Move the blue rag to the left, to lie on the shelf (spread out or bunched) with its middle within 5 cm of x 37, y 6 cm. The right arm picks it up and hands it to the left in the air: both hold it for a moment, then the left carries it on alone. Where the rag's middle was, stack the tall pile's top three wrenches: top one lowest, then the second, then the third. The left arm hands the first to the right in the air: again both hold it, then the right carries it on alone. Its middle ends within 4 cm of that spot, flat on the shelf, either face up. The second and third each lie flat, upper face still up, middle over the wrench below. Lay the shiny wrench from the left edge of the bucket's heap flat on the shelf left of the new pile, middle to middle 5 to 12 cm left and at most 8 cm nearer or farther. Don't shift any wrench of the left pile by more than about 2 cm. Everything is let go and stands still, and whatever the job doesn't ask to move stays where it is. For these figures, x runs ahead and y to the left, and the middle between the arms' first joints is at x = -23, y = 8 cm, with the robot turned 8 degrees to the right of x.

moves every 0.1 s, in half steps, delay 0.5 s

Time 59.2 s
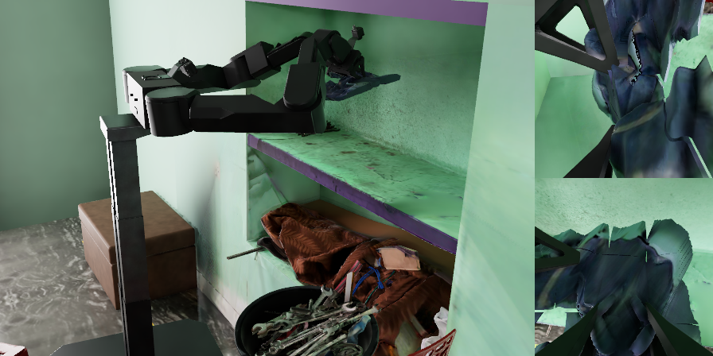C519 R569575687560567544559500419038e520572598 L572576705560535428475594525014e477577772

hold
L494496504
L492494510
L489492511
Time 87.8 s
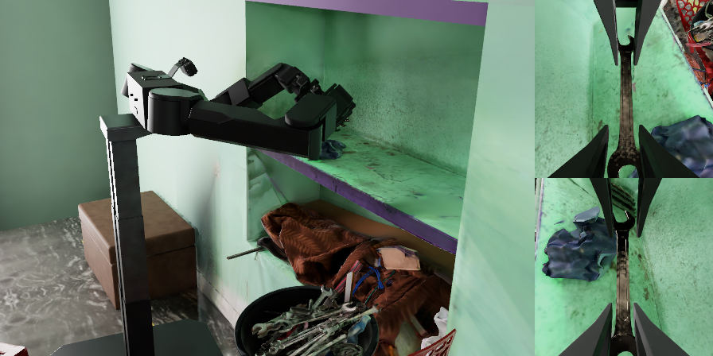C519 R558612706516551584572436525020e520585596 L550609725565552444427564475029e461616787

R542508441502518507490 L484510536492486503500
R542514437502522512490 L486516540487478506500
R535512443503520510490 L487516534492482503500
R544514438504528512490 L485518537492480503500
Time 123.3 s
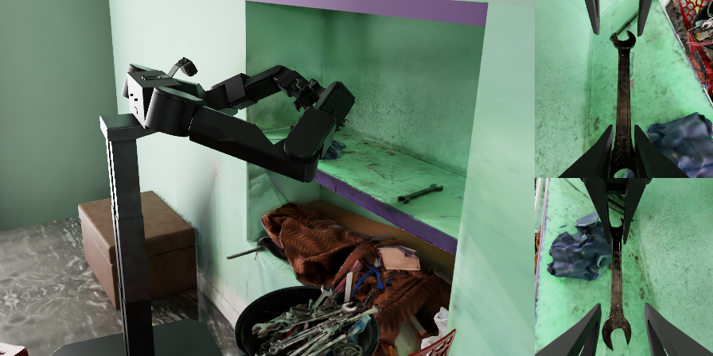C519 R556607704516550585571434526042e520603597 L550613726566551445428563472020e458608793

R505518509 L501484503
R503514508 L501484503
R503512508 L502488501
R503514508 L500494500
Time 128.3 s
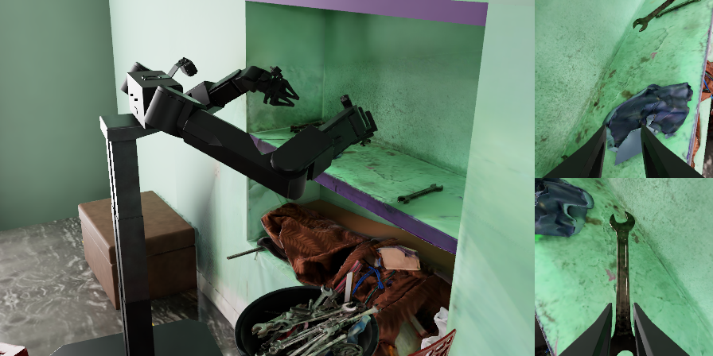C519 R575619678536552577589456488021e511608583 L525608751586542471452549427033e426619806

R539512427505534519490 L476500506496492499500
R539514429505532519490 L486498503
R541514428506534517490 L492500503
R539516427506536517490 L496500500
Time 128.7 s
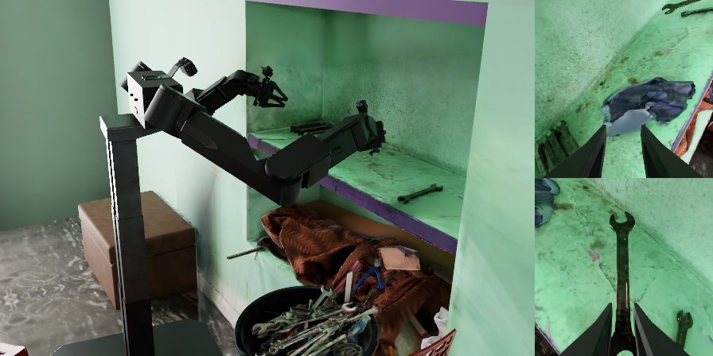C519 R582623667546555570589469466021e508611579 L517609756591540485470537412033e418626806

R537516428505534519490 L496502500
R535520432506530517490 L496502500
R539522434505530515490 L496502500
R533536444504522512490
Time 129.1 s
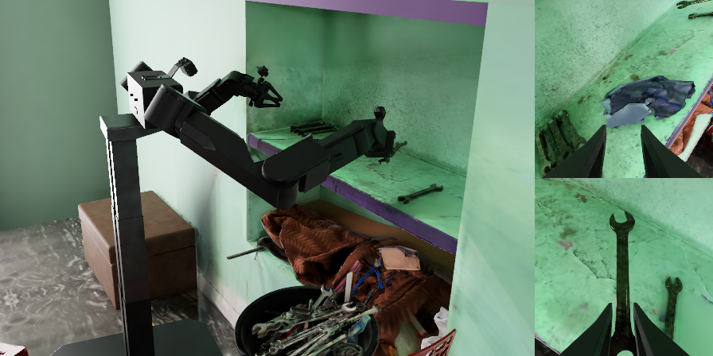C519 R590627655553559561582483445020e506611577 L513609757592539489475535410033e416628805

R524542460503514508490
R514534475502508505490
R508530490
R507528498e501518509
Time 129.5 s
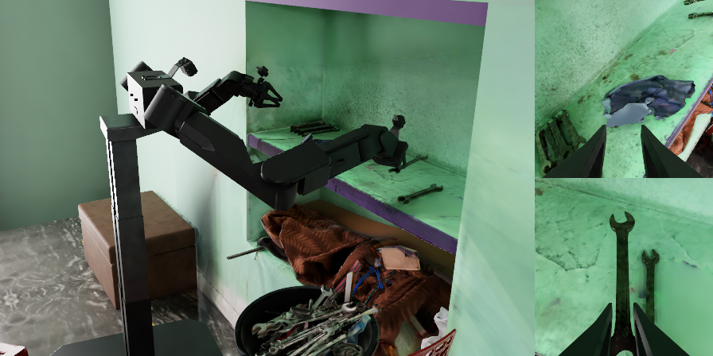C519 R597631644558564550569495428020e505612577 L513610757592539489475535410033e416628805

R506530496e499518508
R504528495
R505512493
R504506495
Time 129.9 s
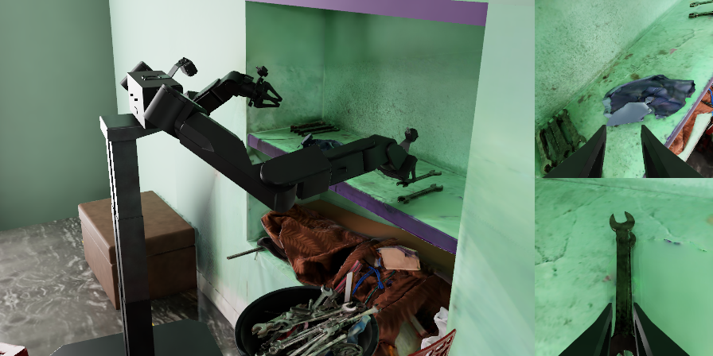C519 R601638636559567546562499422020e505613577 L513610757592539489475535410033e415628805

R502508501
R502512501
R500514500
R499514497
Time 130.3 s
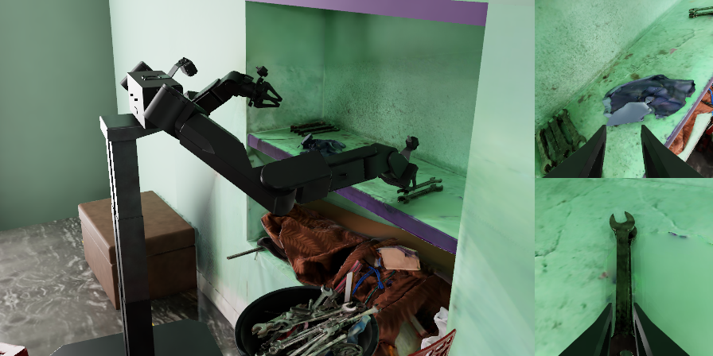C519 R602644636558567546562499422020e505616578 L513610757592539489475535410033e415628805

R498512499
R499506502
hold
hold
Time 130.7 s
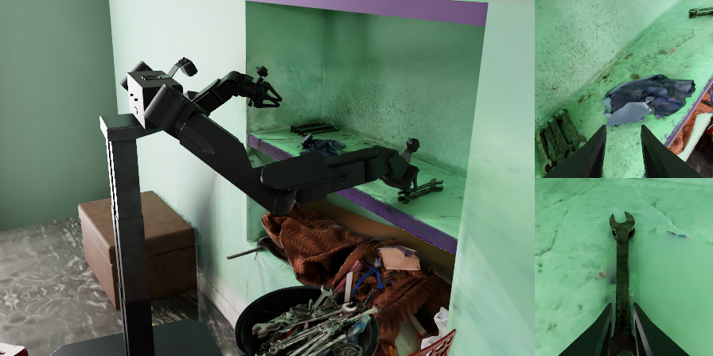C519 R603645635559566546562499422020e505616578 L513610757592539489475535410033e415628805

hold
hold
hold
R500502500
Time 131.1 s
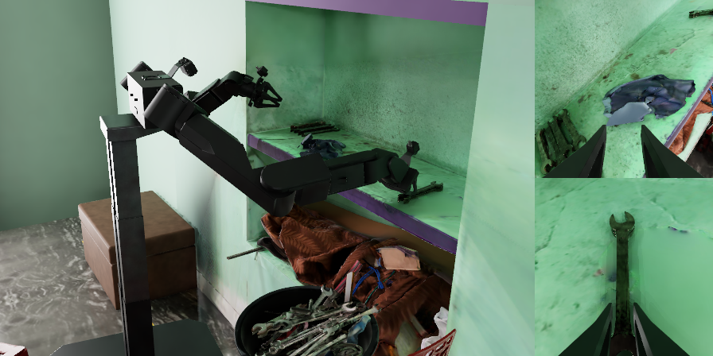C519 R603647635559567546562499422020e505617578 L513610757592539489475535410033e415628805

hold
hold
R500502500500500500515
R500500500500500500515
R500500500500500500513
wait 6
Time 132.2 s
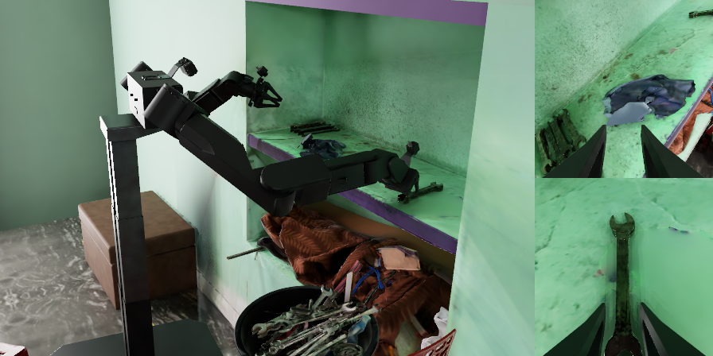C519 R603647635559566546562499422034e505617578 L513610757592539489475535410033e415628805

R500494500
R500488500
R491472496
R481458493
R459446488501498498505
R442448473499500497505
R451466477
R446478485496496499500
R436484483499498504500
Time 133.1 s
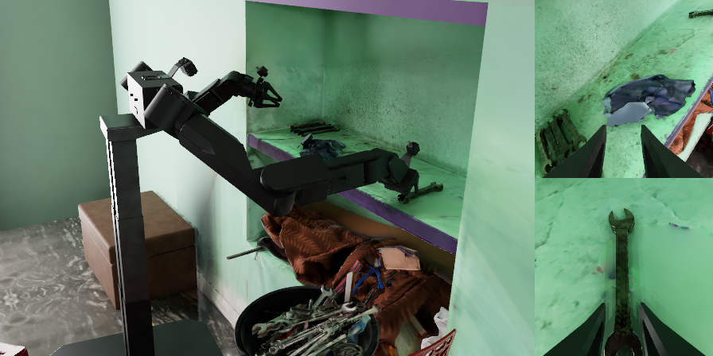C519 R602646635558568545562500421034e504616577 L513610757592539489475535410033e415628805

R423490476495496502500
R427492471493498502500
R424498481494498504500
R422506484494496504500e450478459
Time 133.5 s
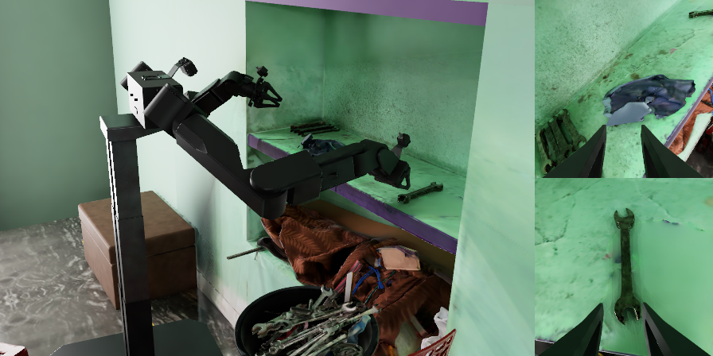C519 R594640631558568544561500421038e498614569 L513610757592539489475535410033e415628805

R423514483492494503500e451474461
R429518485494496504500
R429520483493496506500
R433524484494496504500
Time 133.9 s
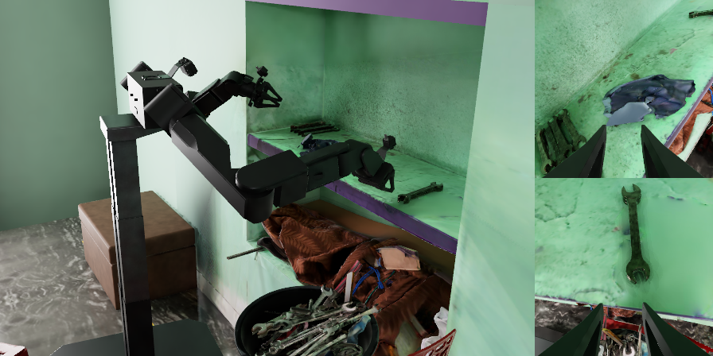C519 R581641626555572542560501420038e490611561 L513610757592539489475535410033e415628805

R435532485494496504500
R432538486493494508500
R455518493494494504500
R457516494494496504500
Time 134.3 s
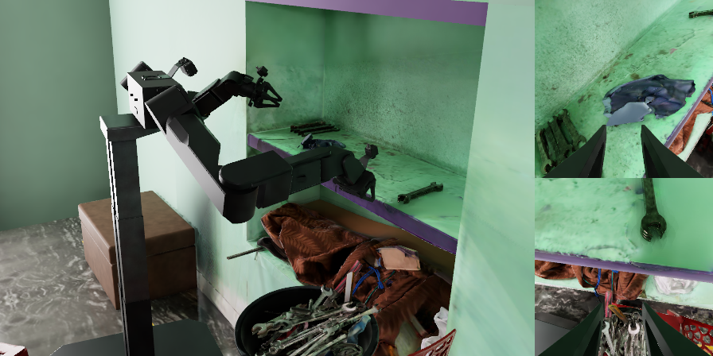C519 R568646622552576540560500420038e482606554 L513610757592539489475535410033e415628805

R449526493496496505500
R429542485493494508500
R452526490495496507500
R451526494494496509500
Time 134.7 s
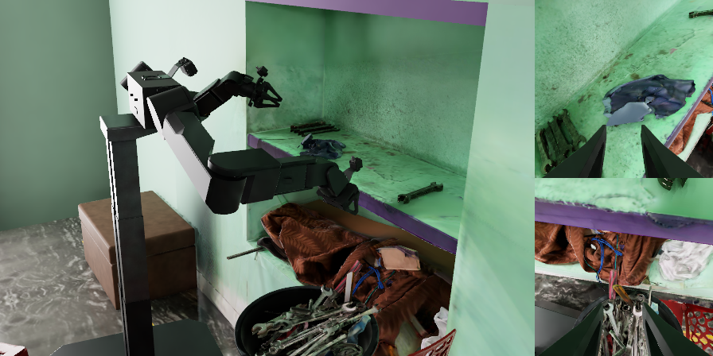C519 R556655618548579537562500421038e476598550 L513610757592539489475535410033e415628805

R449528493496496505500
R426546486492494510500
R447528492494496509500
R452526496496496509500
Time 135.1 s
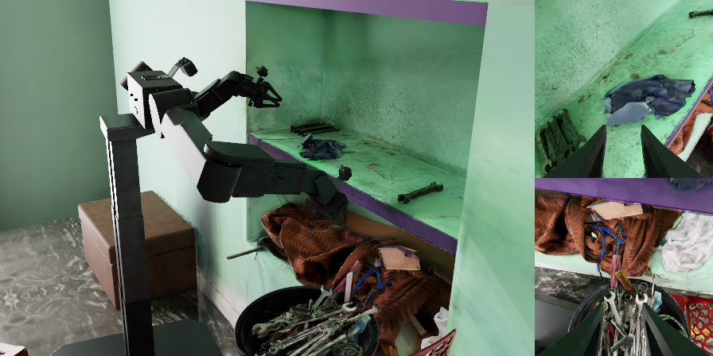C519 R548661615546581536562499422038e474591549 L513610757592539489475535410033e415628805

R451534494498498506500
R433550484494496509500
R450532495494496509500
R458528497493496506500
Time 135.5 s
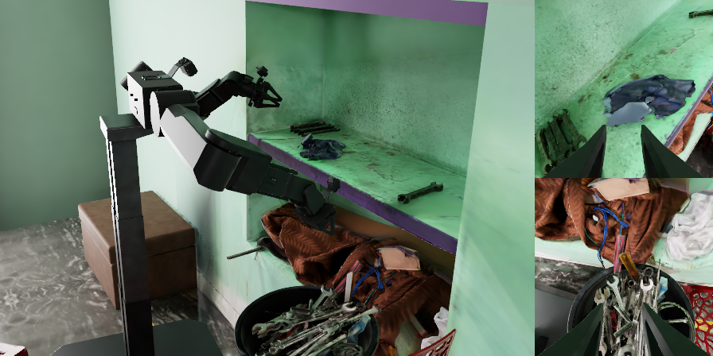C519 R540668612543584534563499422038e475585549 L513610757592539489475535410033e415628805

R458536498
R439556496497498507500
R450540502498498510500
R460536510502498507500
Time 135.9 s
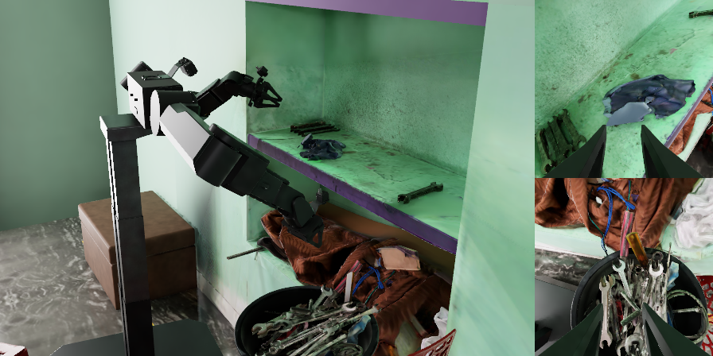C519 R531676610540586533563500422038e476583549 L513610757592539489475535410033e415628805

R458544503
R444562501500498506500
R458544498499500508500
R470540495498502506500
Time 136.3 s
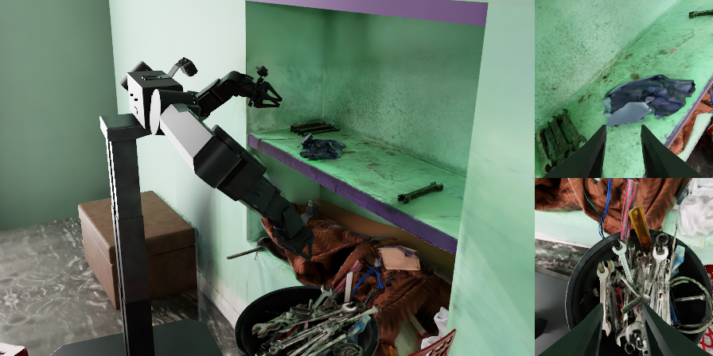C519 R524684607538588529563498423038e476585550 L513610757592539489475535410033e415628805

R471550486
R458566488496502505500
R456570487497502507500e475558497
R474558490e475552499
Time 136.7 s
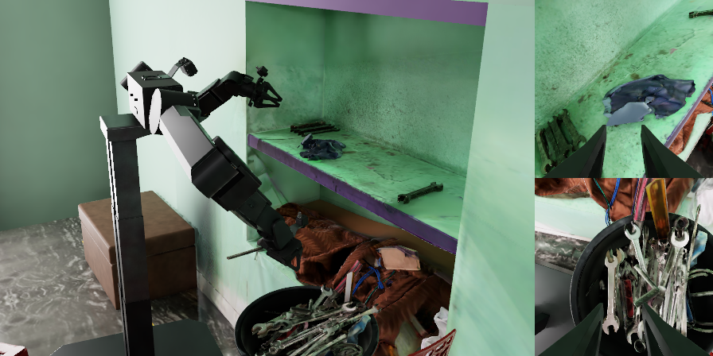C519 R516692609535589530565500424038e475592549 L513610757592539489475535410033e415628805

R484552487497504503500
R495532490
R498526493
R502524494
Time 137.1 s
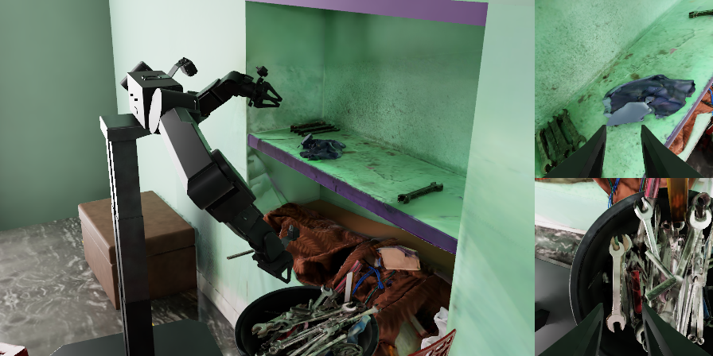C519 R510702608534589529565500424038e474599549 L513610757592539489475535410033e415628805

R501524496
R501520496
R505514498
R506510496
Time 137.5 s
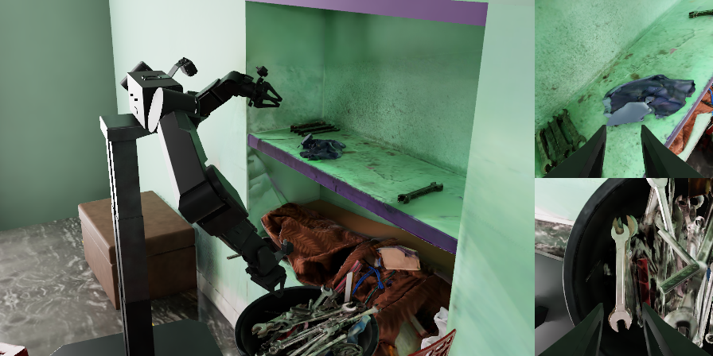C519 R506711606532590528564500423038e470608549 L513610757592539489475535410033e415628805

R503512497
R503514497
R503514499
R504508500
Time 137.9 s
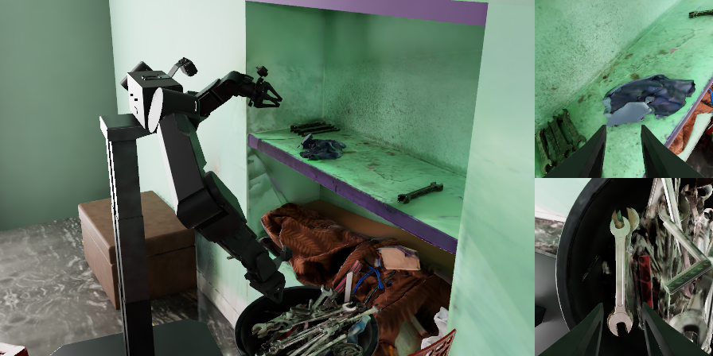C519 R506715606532591527564500423038e469611550 L513610757592539489475535410033e415628805

R505502498
R507498498
R507498498
R505498498
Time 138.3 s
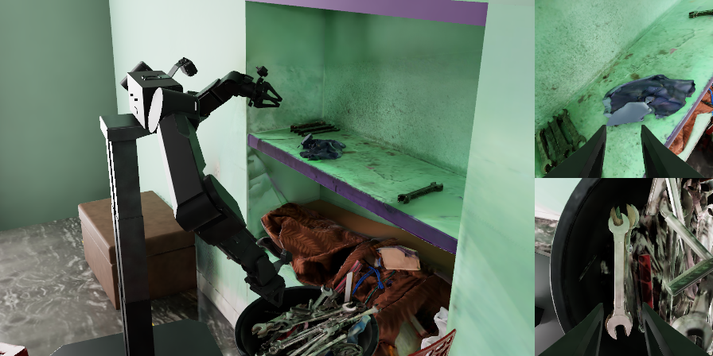C519 R505718605532591527564500423038e468613550 L513610757592539489475535410033e415628805

R505498498
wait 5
R503508503
R505514509
R511524517
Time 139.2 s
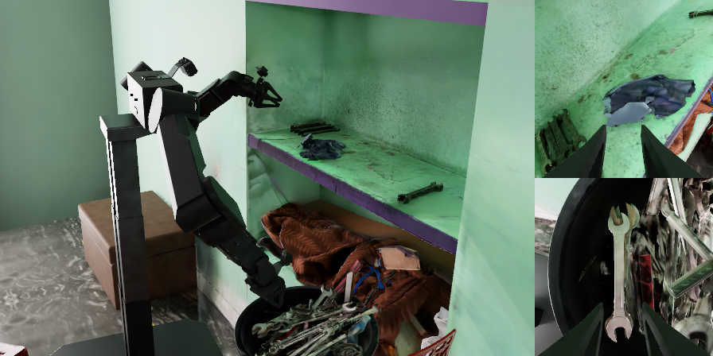C519 R506719606533591527564500423038e468615550 L513610757592539489475535410033e415628805

R508534524
R508536523502502501495
R507534516500502500495
R503524510
R500522506
R499520504
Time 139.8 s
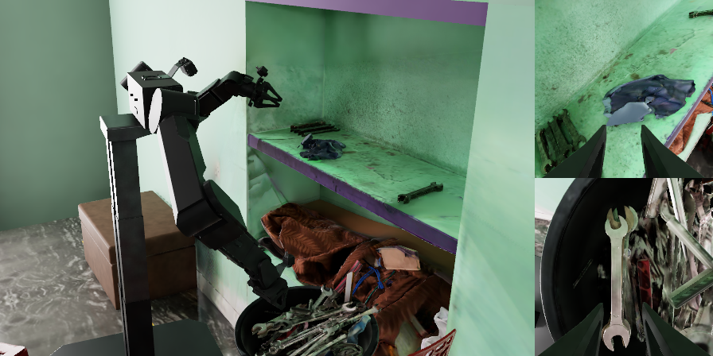C519 R508721607533590527564499423038e468618551 L513610757592539489475535410033e415628805

R499522504
R496516505
R496514505
R498514506
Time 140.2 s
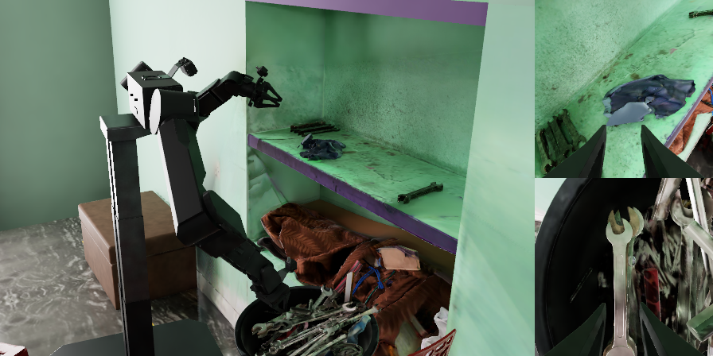C519 R510726610534590527564499423033e468624554 L513610757592539489475535410033e415628805

R498516506
R498516506
R497512503
R498508506
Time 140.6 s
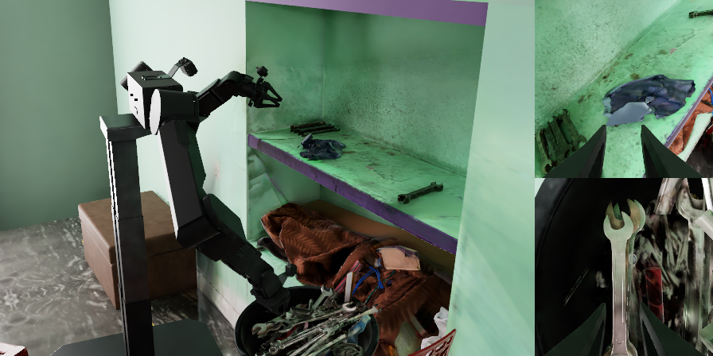C519 R509730609533591526564499423033e467627555 L513610757592539489475535410033e415628805

R498504506
R497502507
R497502507
R497502507
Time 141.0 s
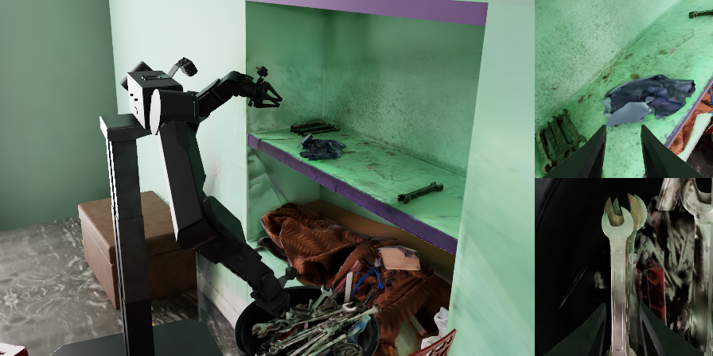C519 R510732609533591526563499423033e467628556 L513610757592539489475535410033e415628805

R498502506
hold
hold
hold
R499500502500500500468
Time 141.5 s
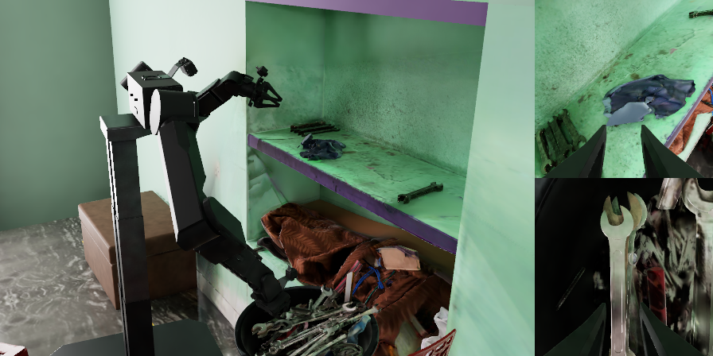C519 R510733609533590526563499423033e467629556 L513610757592539489475535410033e415628805

R500500500500500500468
R499500502500500500483
R500500500500500500488
R499500502502500501488
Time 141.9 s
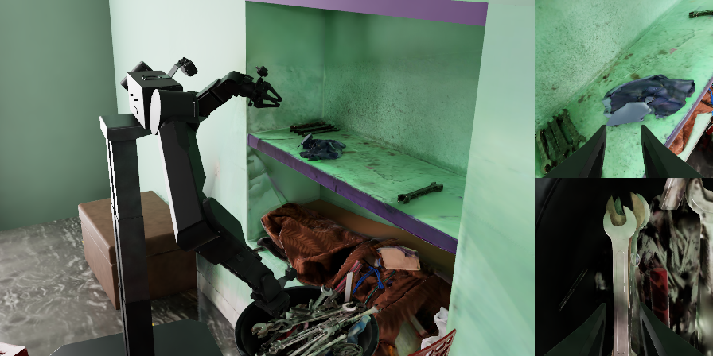C519 R509733610533590527564499423033e467629556 L513610757592539489475535410033e415628805

R500500500500500500488
R501494498
R500486500
R500466500
